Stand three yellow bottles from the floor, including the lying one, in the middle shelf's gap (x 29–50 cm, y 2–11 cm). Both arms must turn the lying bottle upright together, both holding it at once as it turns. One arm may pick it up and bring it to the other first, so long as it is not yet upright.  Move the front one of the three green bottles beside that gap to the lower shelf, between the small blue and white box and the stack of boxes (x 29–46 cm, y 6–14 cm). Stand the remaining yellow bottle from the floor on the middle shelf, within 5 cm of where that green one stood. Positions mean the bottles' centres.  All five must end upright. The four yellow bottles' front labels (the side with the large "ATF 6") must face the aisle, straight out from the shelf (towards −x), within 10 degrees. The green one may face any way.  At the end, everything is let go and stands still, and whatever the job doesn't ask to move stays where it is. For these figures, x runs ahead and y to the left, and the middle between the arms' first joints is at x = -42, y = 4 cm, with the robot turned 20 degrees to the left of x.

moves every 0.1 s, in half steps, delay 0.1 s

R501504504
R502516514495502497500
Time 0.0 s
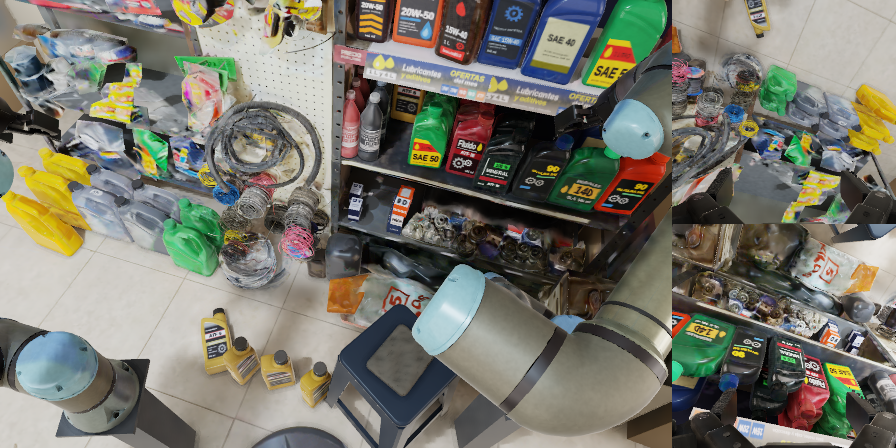C554 R623659423496590544400498496087 L357654415500587549400502496087

R501534533491504492500
R497554553488506489500
R487568570489506484500
R473578585492508481500
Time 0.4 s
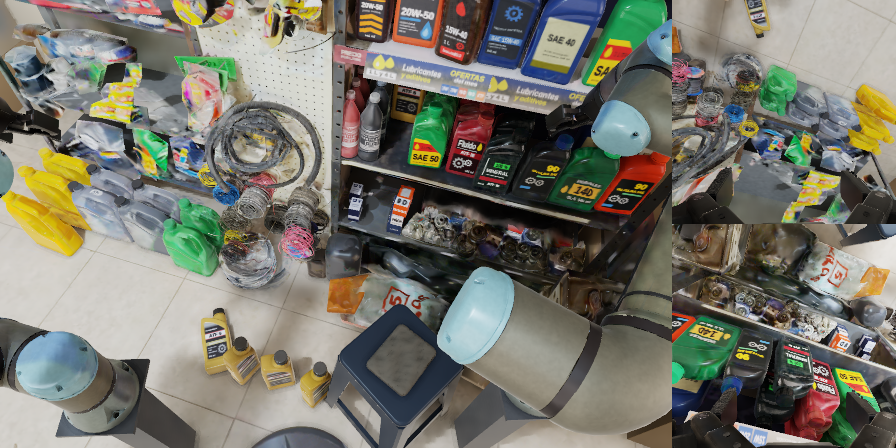C554 R623666429502592539400503498087 L357654415500587549400502496087

R451584596498510478500
R425588601503512476500
R401590598509514474500
R380586587516514477500
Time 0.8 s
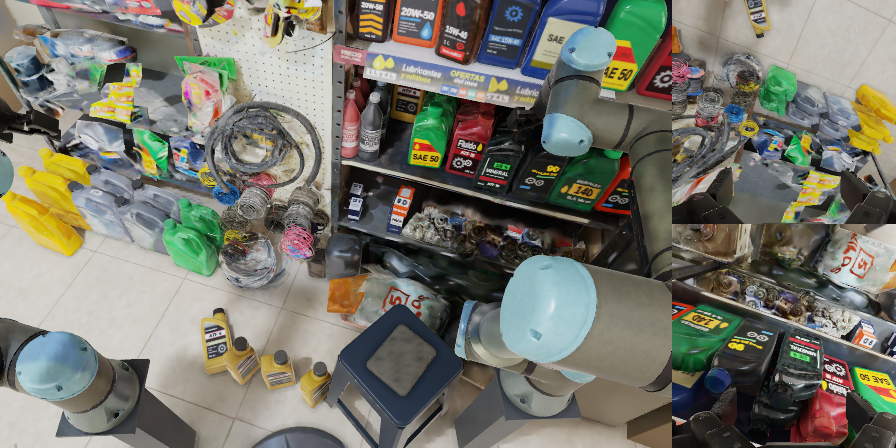C554 R613681447518591538402517505087 L357654415500587549400502496087

R366580568521512479500
R360570549525510484500
R365562529526508488500
R383550513525508493500
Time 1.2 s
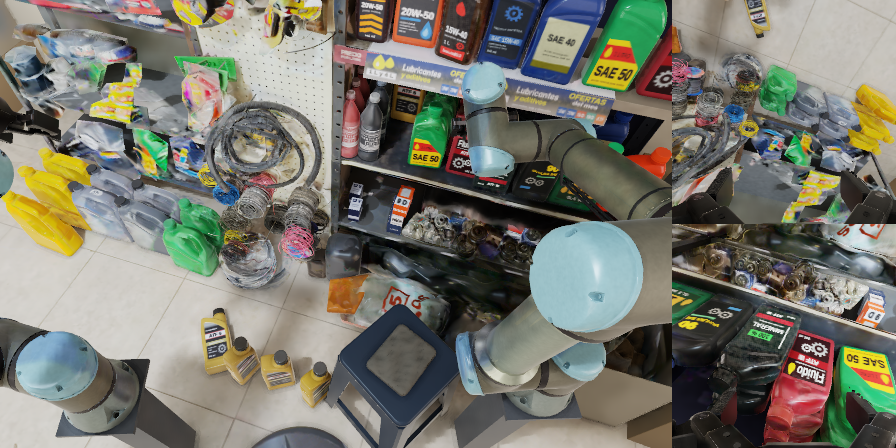C554 R589695459532582548405528515087 L357654415500587549400502496087

R407538502522504496500
R443522498514502498500
R475510499506500498500
R494504500
